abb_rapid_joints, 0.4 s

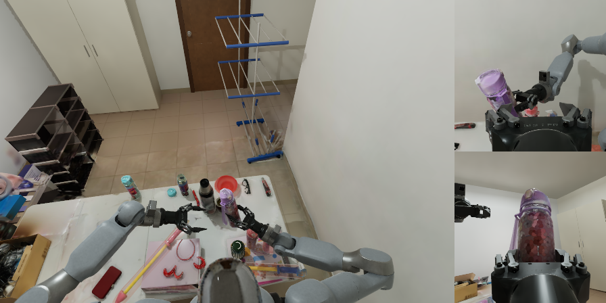R joints -13 21 -63 121 64 38 0, 435 -41 410, 58 78 25, 81 -57 -11, 64. L joints 99 14 -65 -115 -85 10 56, 351 73 506, 1 -94 -34, -100 -1 1, 85. Camera -74 -5 1375, 68 -4 -73, -10 -99 -3
T_ROB_R: MoveAbsJ [-12.9,20.5,-62.9,120.7,64.0,37.6,0.0], vmax, fine, tool0;
T_ROB_R: g_MoveTo 63.6;
T_ROB_L: MoveAbsJ [99.3,13.7,-64.7,-115.2,-84.7,10.1,56.1], vmax, fine, tool0;
T_ROB_L: g_MoveTo 84.9;

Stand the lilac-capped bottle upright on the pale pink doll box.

T_ROB_R: MoveAbsJ [-40.2,31.4,-43.0,119.5,41.0,46.6,3.0], vmax, fine, tool0;
T_ROB_R: g_MoveTo 22.8;
T_ROB_L: MoveAbsJ [99.3,13.7,-64.7,-115.2,-84.7,10.0,56.1], vmax, fine, tool0;
T_ROB_L: g_MoveTo 84.0;
